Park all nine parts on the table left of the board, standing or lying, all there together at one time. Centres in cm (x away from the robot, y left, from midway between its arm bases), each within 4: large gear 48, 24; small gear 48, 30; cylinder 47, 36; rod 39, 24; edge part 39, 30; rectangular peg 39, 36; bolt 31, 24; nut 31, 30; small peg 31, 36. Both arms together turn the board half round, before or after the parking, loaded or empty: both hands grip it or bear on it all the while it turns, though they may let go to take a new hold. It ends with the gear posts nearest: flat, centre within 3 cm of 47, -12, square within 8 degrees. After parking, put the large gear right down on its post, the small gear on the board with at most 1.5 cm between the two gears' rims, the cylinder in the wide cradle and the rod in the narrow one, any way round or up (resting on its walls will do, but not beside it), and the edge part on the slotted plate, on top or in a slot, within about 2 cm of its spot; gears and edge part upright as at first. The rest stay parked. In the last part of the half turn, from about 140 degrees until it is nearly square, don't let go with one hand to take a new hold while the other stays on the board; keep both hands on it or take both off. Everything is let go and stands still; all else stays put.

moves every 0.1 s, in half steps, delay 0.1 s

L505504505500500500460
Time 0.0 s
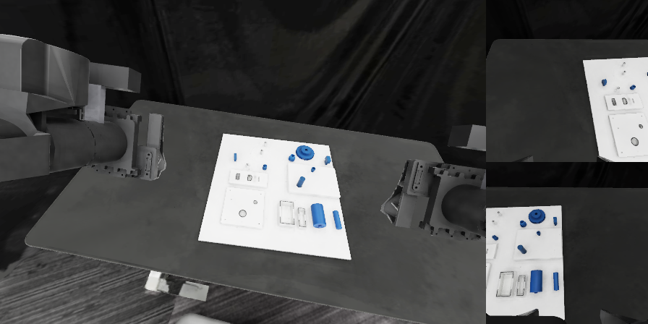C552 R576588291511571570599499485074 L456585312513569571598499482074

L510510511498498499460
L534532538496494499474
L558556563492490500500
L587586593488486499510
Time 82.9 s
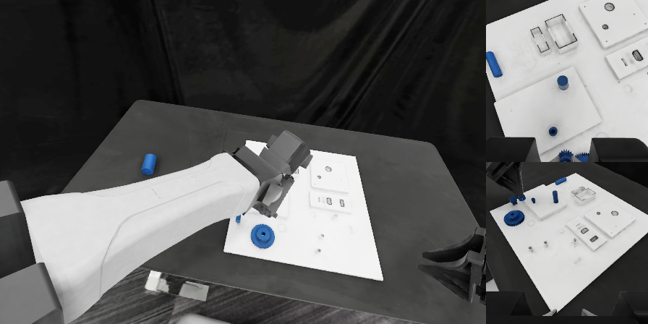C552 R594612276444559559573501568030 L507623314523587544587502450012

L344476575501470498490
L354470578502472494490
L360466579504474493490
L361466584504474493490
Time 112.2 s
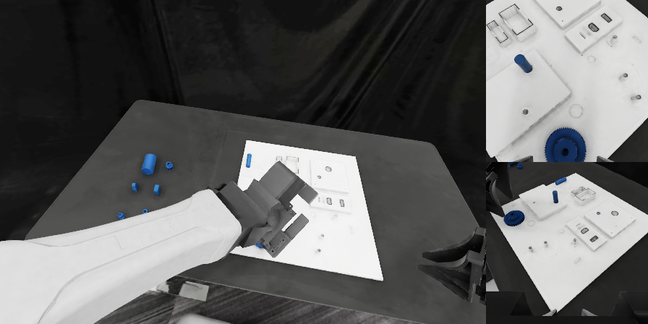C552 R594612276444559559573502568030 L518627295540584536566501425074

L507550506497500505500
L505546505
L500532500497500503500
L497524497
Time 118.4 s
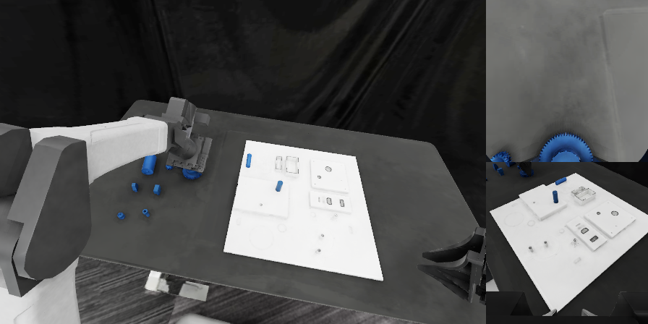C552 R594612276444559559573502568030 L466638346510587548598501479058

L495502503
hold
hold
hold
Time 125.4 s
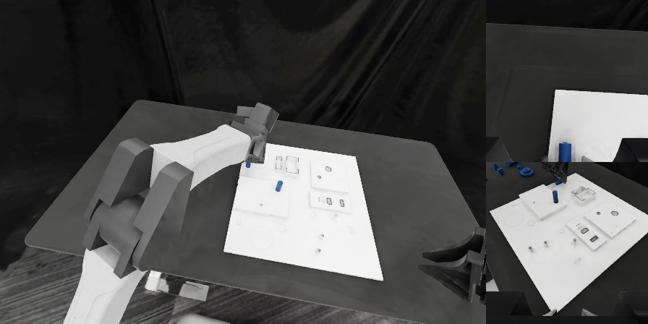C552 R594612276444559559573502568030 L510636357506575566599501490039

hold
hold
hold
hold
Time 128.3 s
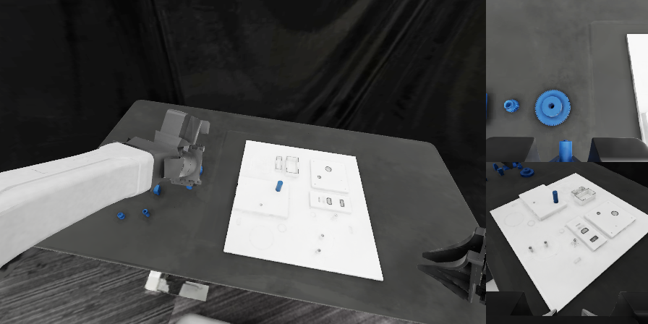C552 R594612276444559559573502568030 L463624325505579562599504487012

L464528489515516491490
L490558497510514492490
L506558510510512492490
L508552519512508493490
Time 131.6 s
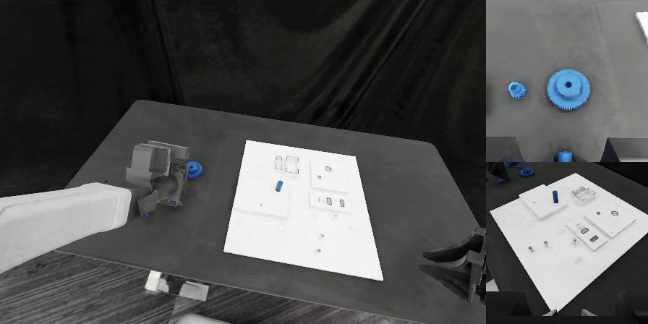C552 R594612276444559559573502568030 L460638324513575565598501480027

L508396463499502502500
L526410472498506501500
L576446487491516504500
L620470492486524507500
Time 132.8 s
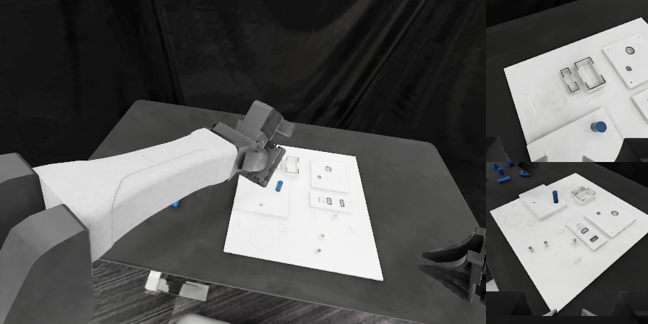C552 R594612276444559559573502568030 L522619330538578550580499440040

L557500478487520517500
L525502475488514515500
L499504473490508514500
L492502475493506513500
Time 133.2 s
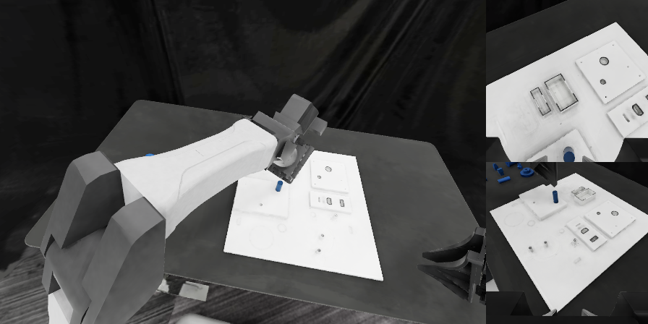C552 R594612276444559559573502568030 L530619330538581545576499435040

L495500480496506509500
L498498485496506509500
L500498485496506507500
L500496485498506508500
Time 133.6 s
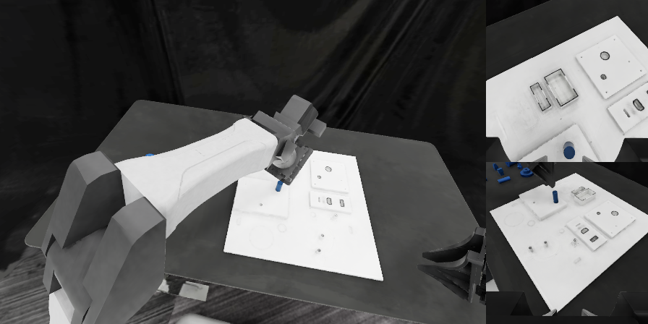C552 R594612276444559559573502568030 L529619329537582543576500435040

L501496488498506506500
L503498490499504504500
L503496495
hold
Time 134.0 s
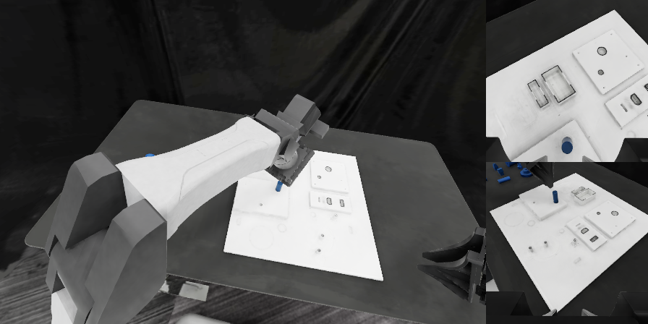C552 R594612276444559559573502568030 L530618327537583542574501433040

hold
hold
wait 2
L504506507
L509512513502500499500
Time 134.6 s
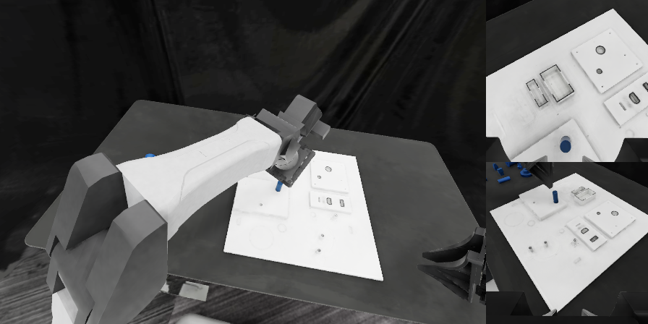C552 R594612276444559559573502568030 L530619327536584541574501433040

L512532516
L512546516500500500500
L514548518
L516544519502498499500
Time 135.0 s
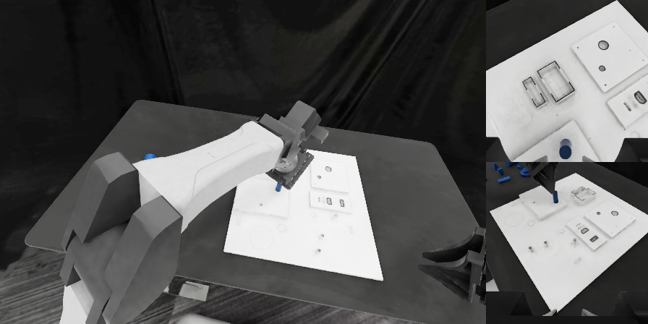C552 R594612276444559559573502568030 L530626327534586539574501433040

L512528516503500497500
L510518511503500497500
L510504511505500495500
L512498511505500495500
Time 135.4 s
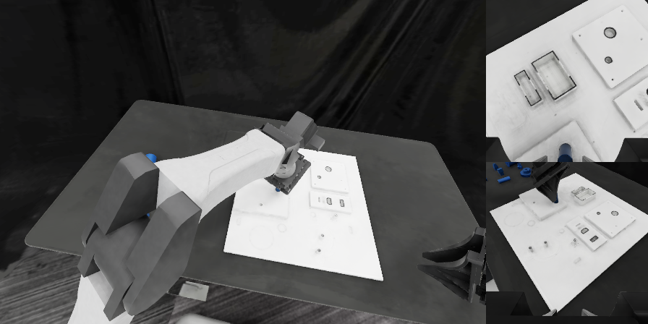C552 R594612276444559559573502568030 L530630328533587537574501433040

L510500511505500495500
L510500511505500495500
L510498511505500495500
L510498511505500495500
L508500510505498497500
L505502505
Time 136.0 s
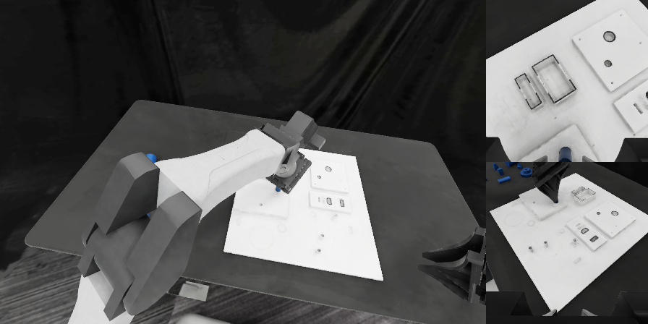C552 R594612276444559559573502568030 L531630329534586539574501433040

L501504502
hold
L499504498
L497506497
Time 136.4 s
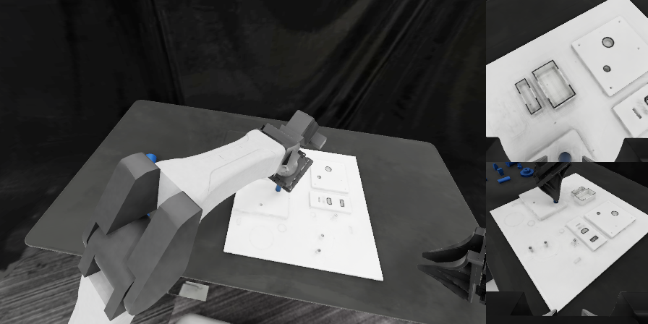C552 R594612276444559559573502568030 L532630329535585540574501433040

L497504497
L497504497
L497502497
L497502497
L497502497
L497502497
L497502497498500499460
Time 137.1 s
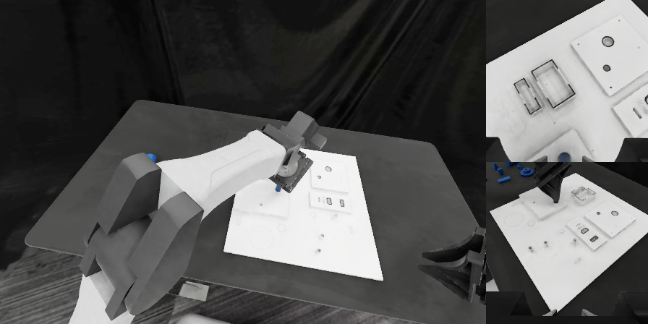C552 R594612276444559559573502568030 L532630329535585540574501433033

L497502497498500499460
L497502497498500499474
L497502497498500499488
L497502497498500499488
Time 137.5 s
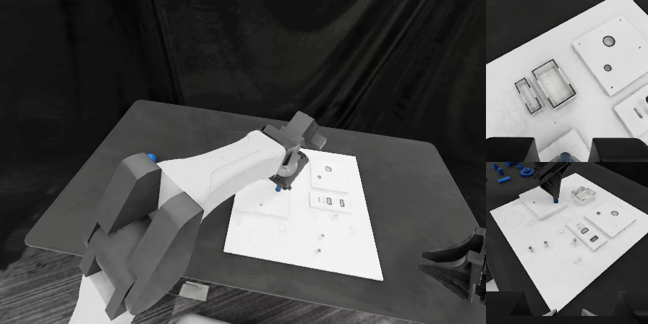C552 R594612276444559559573502568030 L532630329534585540574501433012

L497502497498500499488
L497494497
L495488497
L493460494
L492430492
L488402489
L487376488
L464386480501496498490
L441400474503490497490
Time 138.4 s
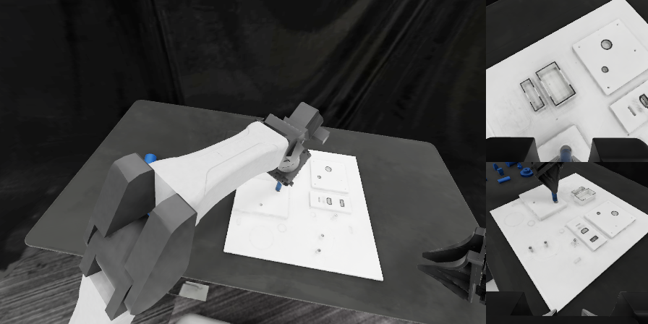C552 R594612276444559559573502568030 L530621327533586539575501434012

L393422458503482497490
L357438455503472497490
L334446463508464494490
L334442478515460491490
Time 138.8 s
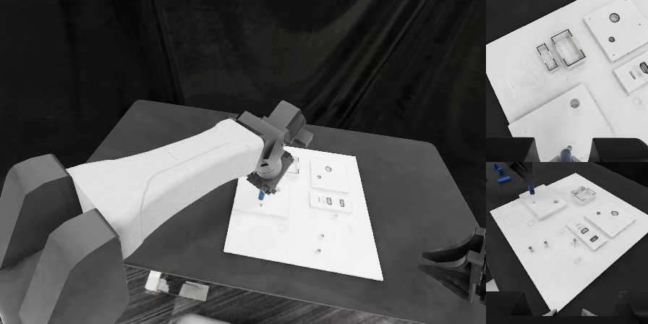C552 R594612276444559559573502568030 L510619315525590535581500441012

L341440484521460489490
L345442485523460490490
L345448483523462491490
L342452480520462493490
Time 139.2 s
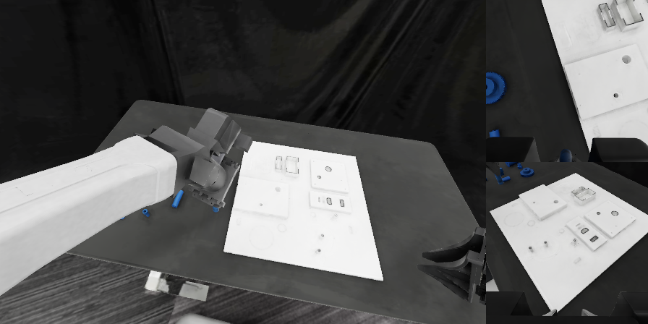C552 R594612276444559559573502568030 L478617306517589542593500463012

L354464481520466495490
L368474482517472496490
L413510494517484498490
L450540503515496498490
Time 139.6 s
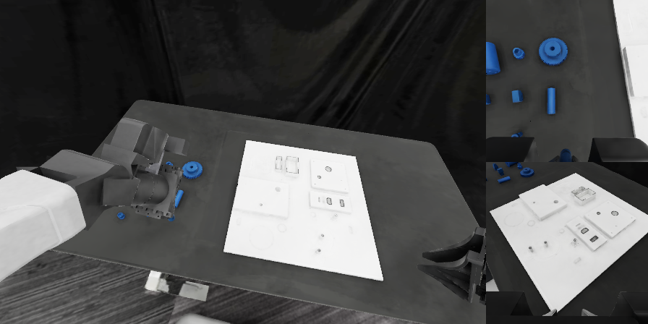C552 R594612276444559559573502568030 L457619300507588546598501482012

L484560514515504498490
L500562525516506496490
L506534541520506495490
L506514547520506495490
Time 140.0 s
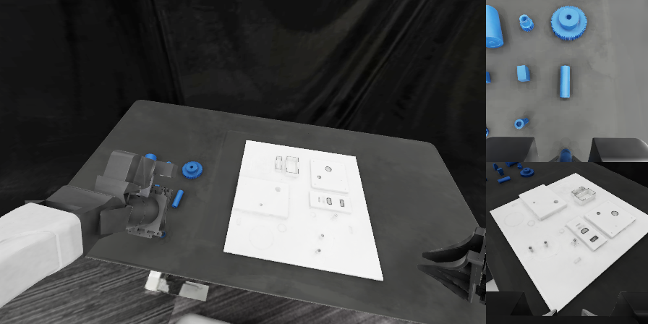C552 R594612276444559559573502568030 L455632296507589544598502481012

L506492547520506495490
L504494534516504496490
L502494523511504497490
L501494519509504498490
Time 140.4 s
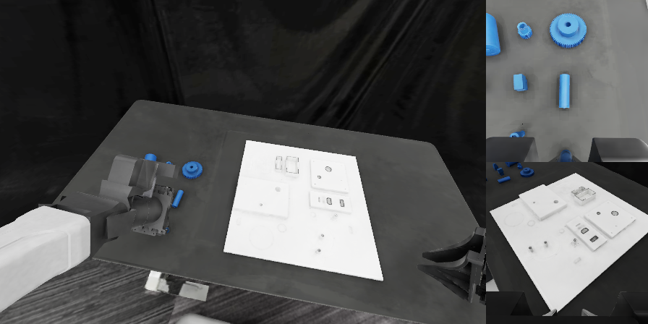C552 R594612276444559559573502568030 L456632300508586550598502481012

L500494516507504498490
L500494515505504497490
L501494513504504499490
L501494513
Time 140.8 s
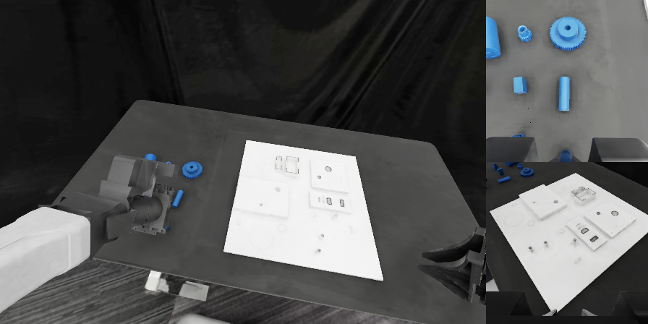C552 R594612276444559559573502568030 L456632301509586551598501481012

L501494511
L500494508
L500494506
L500494506
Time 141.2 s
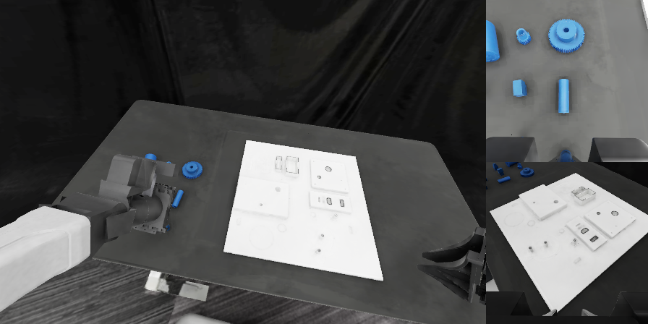C552 R594612276444559559573502568030 L456632301510585551598501479012

L500494506
L501494504
L501494504
L501494504
L501494504
L501494504
L499494504
L499496504
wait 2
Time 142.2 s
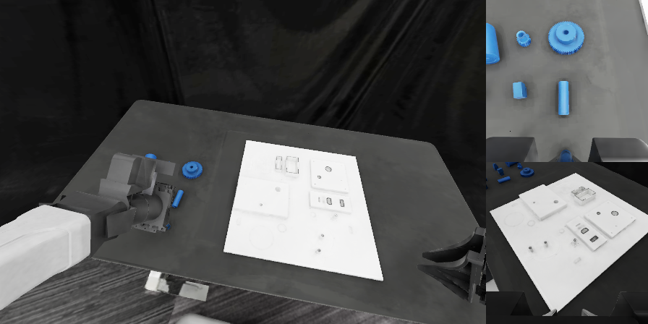C552 R594612276444559559573502568030 L456631302510585551598501479012

hold
L500498500500500500516
L500498500500500500516
L498498499500500500515
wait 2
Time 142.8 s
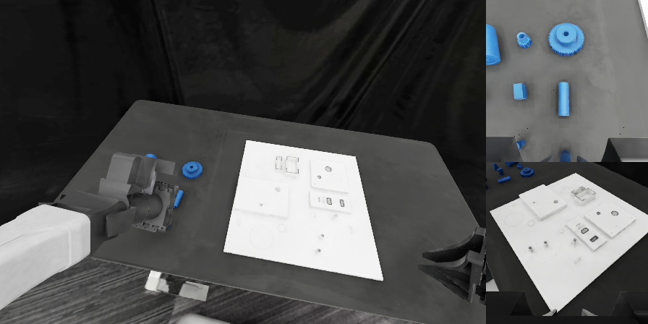C552 R594612276444559559573502568030 L456631302510585552598501479027

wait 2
L500488492
L499476487
L495440472
L493404457
L495416472509500498500
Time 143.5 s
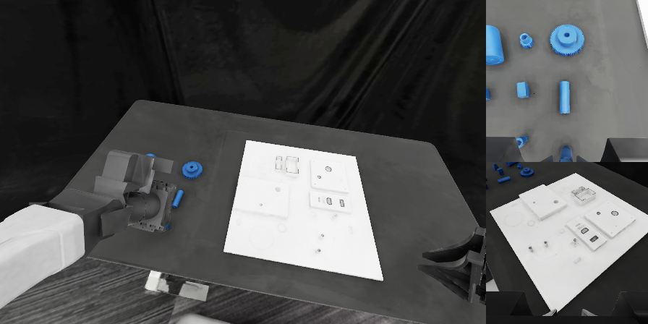C552 R594612276444559559573502568030 L456624301510584553598501479027

L497448489511500497500
L505514528522500495500
L512554565533498492500
L516566589544500491513
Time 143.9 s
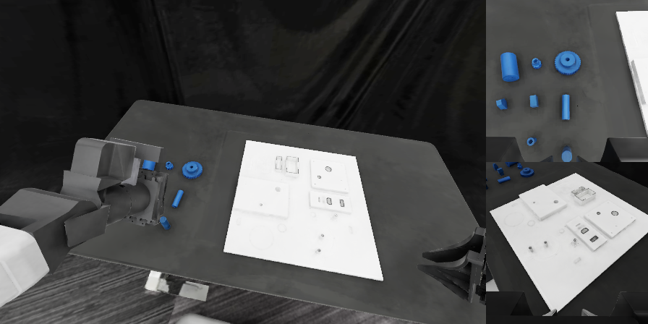C552 R594612276444559559573502568030 L456618304512576564598501480027

L518560598546498489513
L516522583542498490506
L514490566537500491500
L508478541529500493500
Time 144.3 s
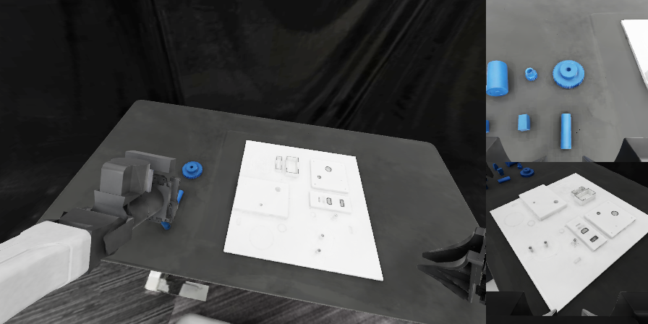C552 R594612276444559559573502568030 L458627316514564575598501480040

L505490520516500496500
L501506502
L500516492
L501518490
